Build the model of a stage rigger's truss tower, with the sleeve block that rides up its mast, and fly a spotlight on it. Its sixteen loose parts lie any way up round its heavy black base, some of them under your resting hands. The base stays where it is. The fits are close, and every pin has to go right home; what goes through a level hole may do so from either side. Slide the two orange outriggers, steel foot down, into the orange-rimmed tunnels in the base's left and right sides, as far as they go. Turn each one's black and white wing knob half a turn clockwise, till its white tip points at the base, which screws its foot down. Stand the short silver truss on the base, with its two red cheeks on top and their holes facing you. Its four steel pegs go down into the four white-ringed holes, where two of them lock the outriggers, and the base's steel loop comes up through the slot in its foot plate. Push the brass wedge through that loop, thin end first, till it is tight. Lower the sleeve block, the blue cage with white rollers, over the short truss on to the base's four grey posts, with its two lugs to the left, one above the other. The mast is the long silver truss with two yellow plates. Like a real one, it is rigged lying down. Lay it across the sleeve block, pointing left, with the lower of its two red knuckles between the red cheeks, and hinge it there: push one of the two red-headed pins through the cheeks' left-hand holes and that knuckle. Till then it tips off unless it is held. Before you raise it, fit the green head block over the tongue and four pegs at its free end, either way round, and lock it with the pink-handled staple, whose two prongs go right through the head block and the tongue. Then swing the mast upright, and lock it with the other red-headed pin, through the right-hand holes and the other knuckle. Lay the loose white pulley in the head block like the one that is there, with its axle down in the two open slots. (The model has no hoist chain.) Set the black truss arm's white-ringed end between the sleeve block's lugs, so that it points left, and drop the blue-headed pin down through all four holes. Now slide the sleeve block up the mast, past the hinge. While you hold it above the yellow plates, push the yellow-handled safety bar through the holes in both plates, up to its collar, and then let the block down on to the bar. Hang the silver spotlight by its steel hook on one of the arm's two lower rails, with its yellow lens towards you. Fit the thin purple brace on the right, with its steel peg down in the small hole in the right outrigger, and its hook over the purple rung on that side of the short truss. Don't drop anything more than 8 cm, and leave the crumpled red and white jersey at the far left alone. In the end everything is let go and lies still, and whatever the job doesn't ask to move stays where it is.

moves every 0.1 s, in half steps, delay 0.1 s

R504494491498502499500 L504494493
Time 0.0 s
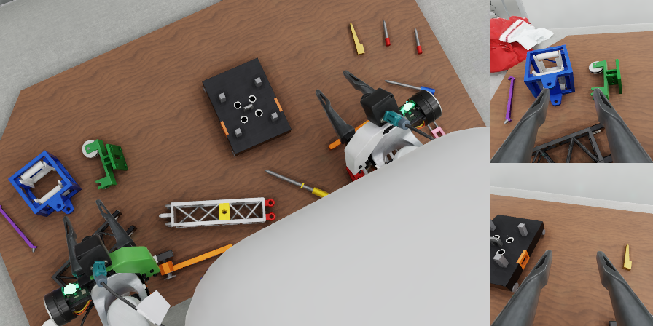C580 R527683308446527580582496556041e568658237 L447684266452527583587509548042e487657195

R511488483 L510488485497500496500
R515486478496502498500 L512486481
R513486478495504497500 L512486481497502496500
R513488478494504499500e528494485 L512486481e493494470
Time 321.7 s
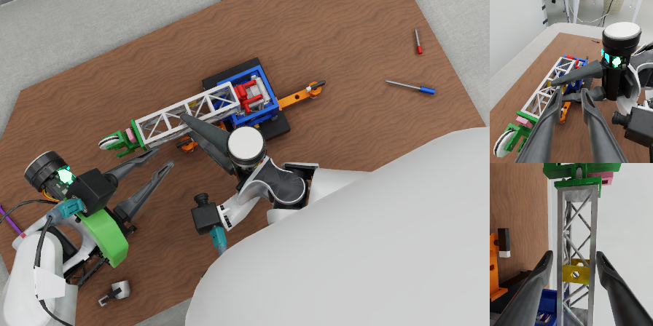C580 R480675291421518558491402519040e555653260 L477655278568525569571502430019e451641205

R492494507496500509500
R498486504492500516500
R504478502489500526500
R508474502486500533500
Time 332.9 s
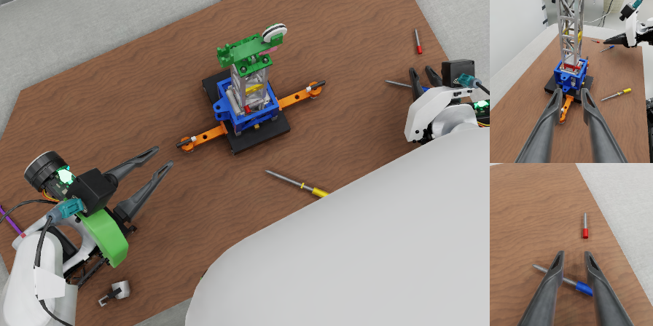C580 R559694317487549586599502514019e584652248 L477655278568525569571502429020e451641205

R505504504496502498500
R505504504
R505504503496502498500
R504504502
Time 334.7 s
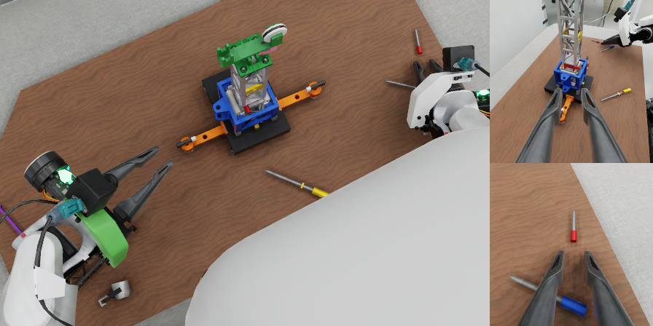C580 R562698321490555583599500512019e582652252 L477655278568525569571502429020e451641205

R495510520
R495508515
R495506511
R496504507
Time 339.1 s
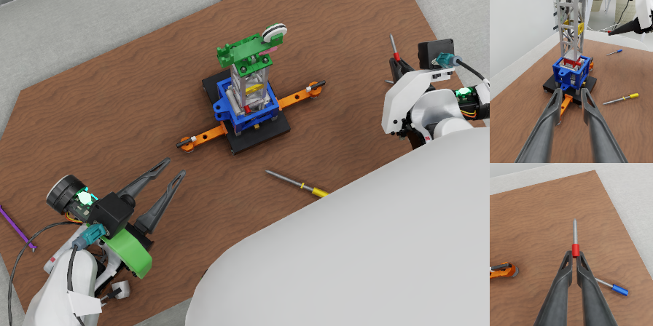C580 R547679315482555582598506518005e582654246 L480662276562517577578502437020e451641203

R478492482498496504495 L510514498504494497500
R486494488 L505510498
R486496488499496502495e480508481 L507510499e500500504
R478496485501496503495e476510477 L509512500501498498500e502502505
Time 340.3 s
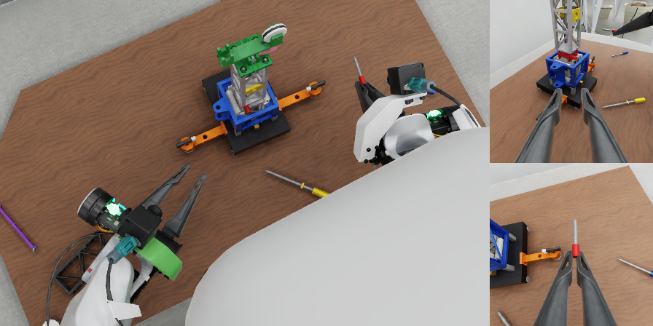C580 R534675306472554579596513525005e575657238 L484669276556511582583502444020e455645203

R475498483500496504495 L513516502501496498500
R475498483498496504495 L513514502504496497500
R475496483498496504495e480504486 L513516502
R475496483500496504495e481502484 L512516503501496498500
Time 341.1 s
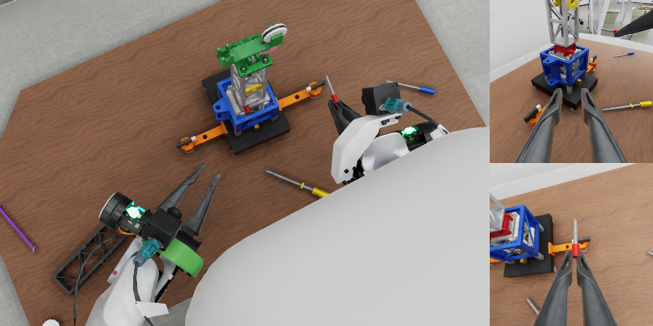C580 R526675300465554577594518529005e571657235 L488674277551507585586502448020e460649205

R472500484499494506495 L513514506
R474500485498496504495 L513514506503496499500
R473500487500496504495 L513512506503496499500
R473500487500496504495 L513512506504496497500
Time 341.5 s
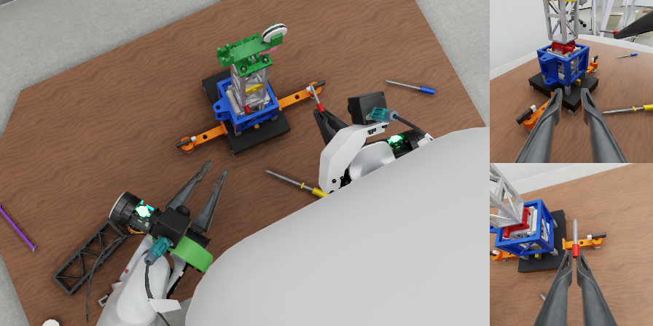C580 R521675297462553575592521532005e569657234 L490677279549505587587502451020e463651206

R475500488500496504495 L511510505
R482498491500496504495 L507508504501498498500
R483500494 L507506504501496498500
R480500495 L509506504
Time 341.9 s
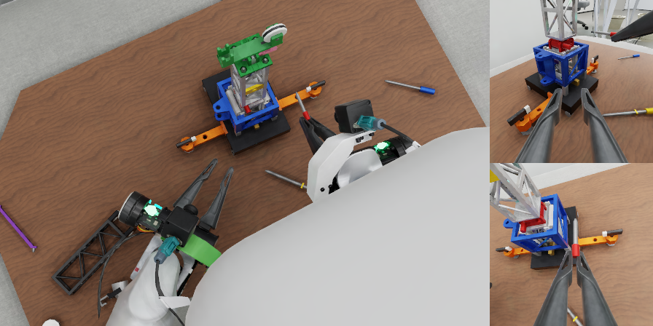C580 R517675294458553574591524534005e567657233 L492679280547503588588502453020e466652208

R481500497 L509508504503498499500
R484500497e497502510 L507508504
R484502497e497502510 L507506504501498498500
R486502497 L506504505
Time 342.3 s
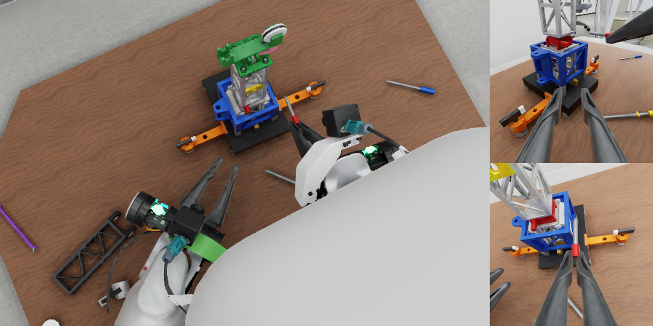C580 R513675293458553574591524534005e565658234 L494680280546502589589501454020e468653209

R487500498499498502495 L505504504503498499500
R487500498 L505504503
R488500497 L505504503
R490500497 L505502503500498500500
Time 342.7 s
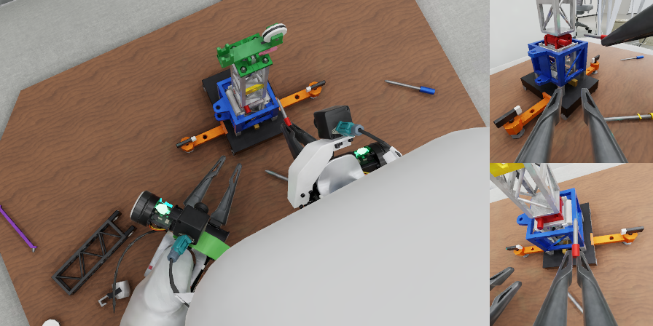C580 R511676293457553573590525535005e564658234 L494681281545501589589501455020e469653210

R491500500 L504502502
R491498500 L504502502
R492498498 L504502502501498498500
R492500498 L504502502
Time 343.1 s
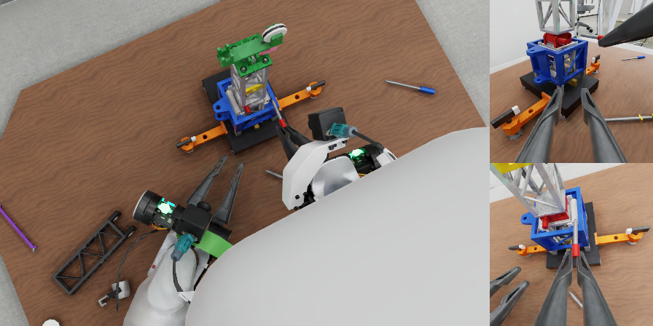C580 R510676292457553573590525535005e563658234 L495682281544501590590501456020e470653211

R492500498 L504504502
R491498500 L504504502
R491498500502498501495 L504502502
R492498498 L504500502502498501500
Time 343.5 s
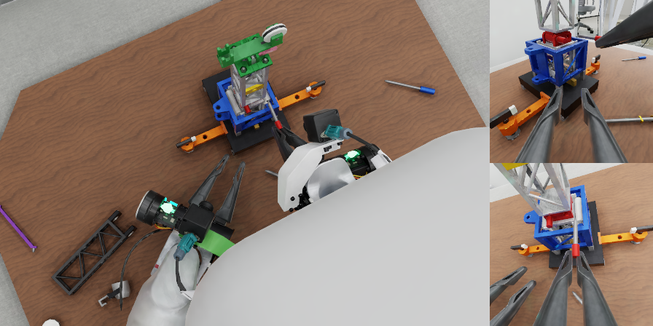C580 R509676292457553573590525535005e562658234 L495682282543500590590501457020e471654211

R492500498 L504502502
R492500498 L504502502
R492498498 L504502502
R494498499 L504502502
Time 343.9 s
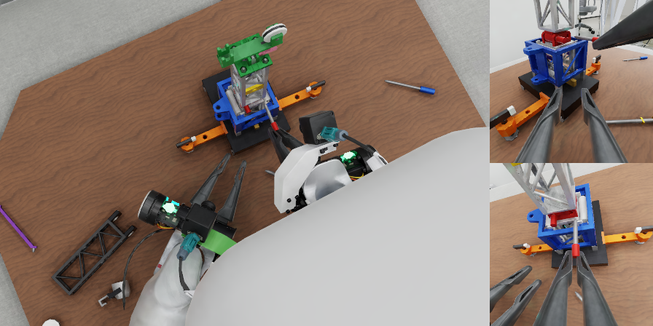C580 R507677291456553573590525536005e562658234 L496683282542500591591501458020e472654212

R496498500
hold
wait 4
R498502504503498504509
R497504505506498505500
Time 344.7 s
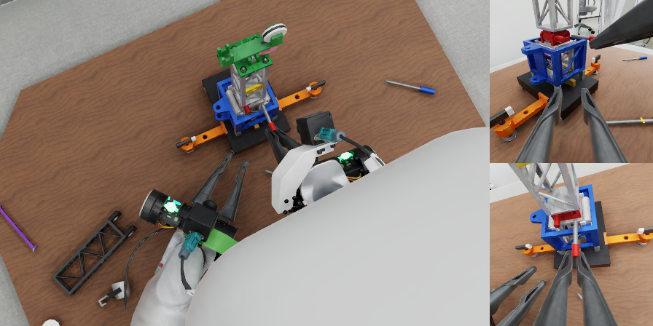C580 R507676291456552573590525536006e561658234 L496683282542500591591501458020e472654212

R499504506507498504500
hold
hold
R499500502
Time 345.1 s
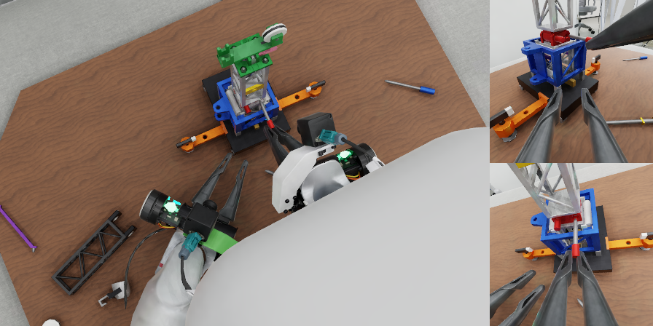C580 R506677292454548575589526538006e561658234 L496683282542500591591501458020e472654212

hold
R498500504
Re505502513
R498500504e505502513
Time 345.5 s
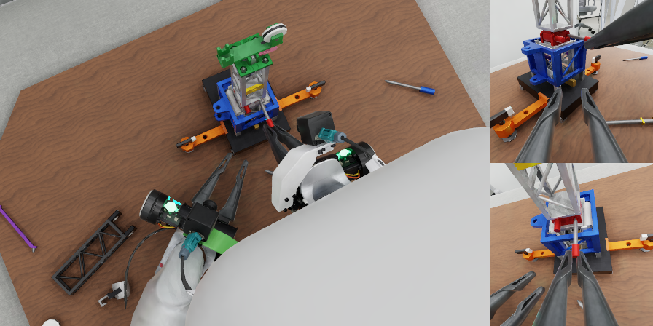C580 R506677293454548574589526538006e561658235 L496683282542500591591501458020e472654212

R498500504
R498500504
hold
R497500505
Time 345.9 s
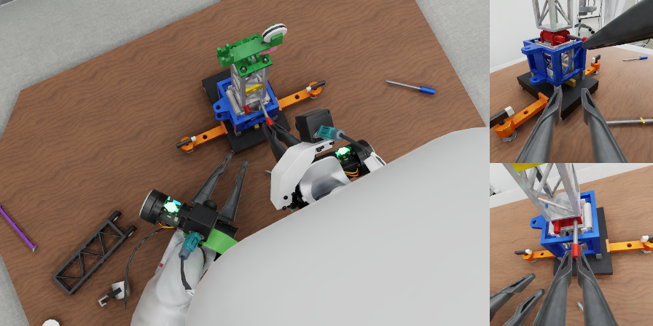C580 R506677293454548574589526538006e562658237 L496683282542500591591501458020e472654212

R497500505
R497498505
R497500505
R497500505
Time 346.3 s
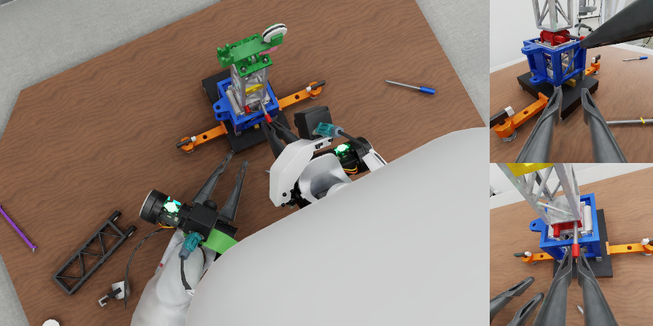C580 R506677294454548574589526538006e561658237 L496683282542500591591501458020e472654212

R497500505
hold
hold
hold
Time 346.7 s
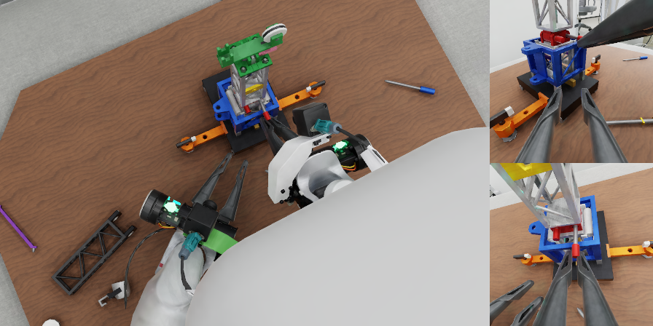C580 R505677295454548574589526538006e561658238 L496683282542500591591501458020e472654212

hold
R499498502
R498498504
R497500505
R496500507
R496500507
R497498505
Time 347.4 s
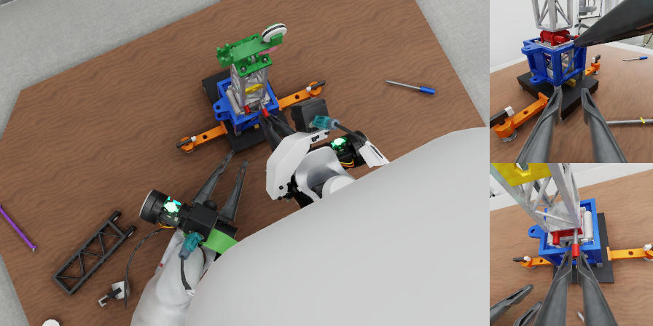C580 R505677296454548574589526538006e560658239 L496683282542500591591501458020e472654212

R497498505
R497500505
R497500505
R497500505
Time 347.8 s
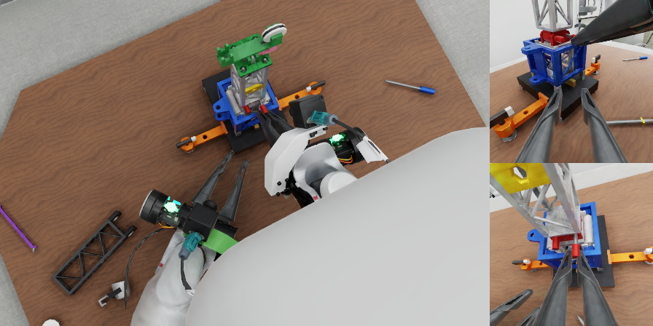C580 R504677297454548574589526538006e559658240 L496683282542500591591501458020e472654212

R497500505
R497500505
R497500505
R497498505
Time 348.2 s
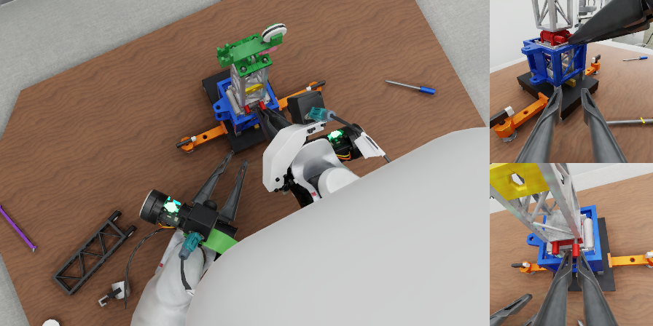C580 R504677298454548575589526538006e559658241 L496683282542500591591501458020e472654212

R497500505
R497500505
R498500504e505500513
Re505500512
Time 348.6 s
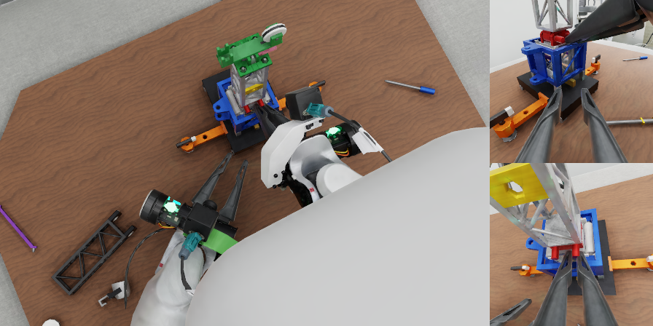C580 R503677299454548574589526538006e558658241 L496683282542500591591501458020e472654212

hold
hold
hold
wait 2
R499498502500500500514
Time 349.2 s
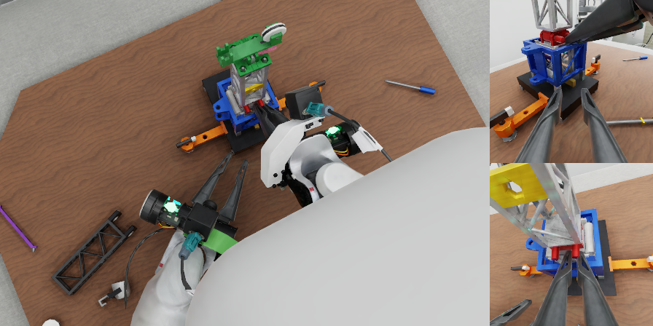C580 R503677299454548574589526538006e559658243 L496683282542500591591501458020e472654212

hold
hold
R501502498498500499492
R501502498498500499491
